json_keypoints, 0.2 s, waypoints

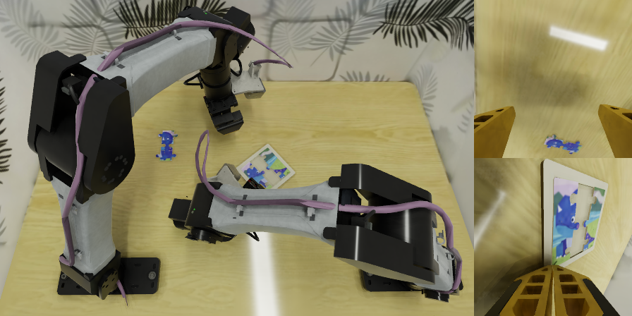R 166 -8 15, 47 -44 -76, 52 -56 64, 0. L 362 82 70, 6 -4 -100, -94 -34 -4, 90. Camera 9 53 633, 37 -1 -93, -1 -100 1
{"right": {"points": [109.5, 45.2, 106.8, 160.4, -2.5, 8.6, 170.9, -13.6, 21.5]}, "left": {"points": [355.0, 87.4, 189.2, 310.2, 63.8, 67.4, 413.5, 101.1, 71.7]}}

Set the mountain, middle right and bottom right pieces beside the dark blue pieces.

{"right": {"points": [109.5, 45.3, 106.7, 160.5, -2.3, 8.6, 171.0, -13.5, 21.5]}, "left": {"points": [357.8, 47.2, 180.8, 311.3, 18.0, 60.6, 406.5, 74.1, 61.0]}}
